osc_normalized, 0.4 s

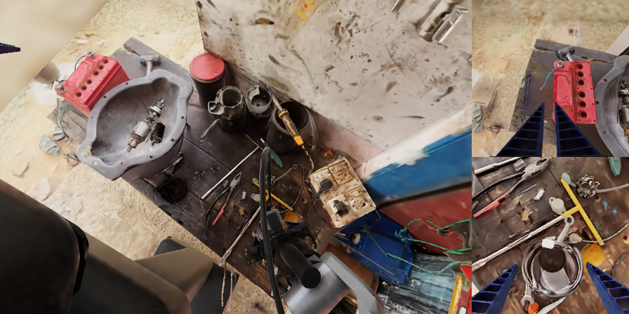R 245 -254 74, 28 36 -89, 78 -63 0, 101. L 345 559 348, 70 6 -71, 9 -100 0, 16. Camera 187 -172 778, 30 16 -94, 44 -90 -1

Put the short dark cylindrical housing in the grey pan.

[0.010, 0.014, -0.072, -0.009, -0.001, 0.002, -0.16, 0.000, 0.000, 0.000, 0.000, 0.000, 0.000, 0.67]
